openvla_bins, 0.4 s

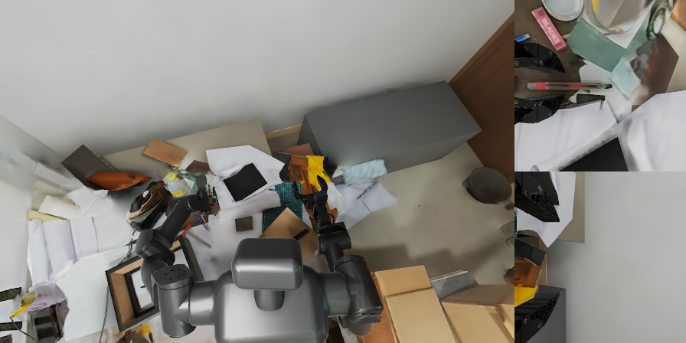R 229 28 1241, -21 -77 61, 97 -22 6, 105. L -264 164 1419, -4 11 99, 99 -15 6, 33. Camera 1394, -1 -41 -91

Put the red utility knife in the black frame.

128 128 128 128 128 128 255 129 130 134 128 128 128 78
